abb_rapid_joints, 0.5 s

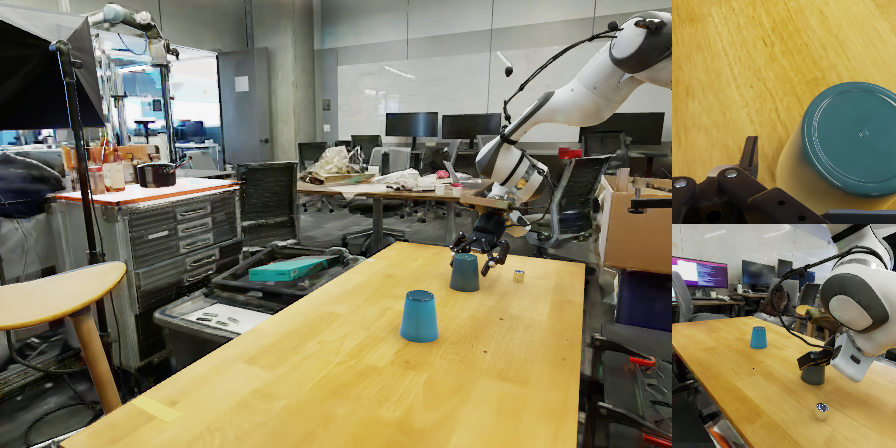R joints -62 42 22 -103 30 118 44, 511 -263 46, 23 69 -69, 95 -31 0, 88. Camera 246 815 406, 51 -84 -21, -86 -51 -2
MoveAbsJ [-62.4,42.3,22.5,-103.1,30.3,117.8,44.3], vmax, fine, tool0;
g_MoveTo 87.6;

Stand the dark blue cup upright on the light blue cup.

MoveAbsJ [-62.9,42.3,22.8,-102.9,30.1,117.5,44.5], vmax, fine, tool0;
g_MoveTo 83.5;
